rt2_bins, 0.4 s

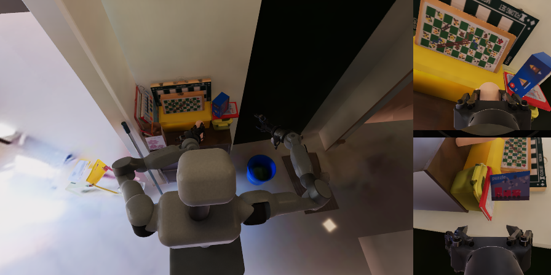R 623 -394 195, 77 54 -35, 28 20 94, 88. L 613 -35 208, 85 -18 -50, 4 -91 40, 39. Camera -163 -29 1449, 48 -3 -88, -9 -100 -1

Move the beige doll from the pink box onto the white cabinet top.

0 128 128 128 128 128 128 1 128 128 127 128 129 128 33
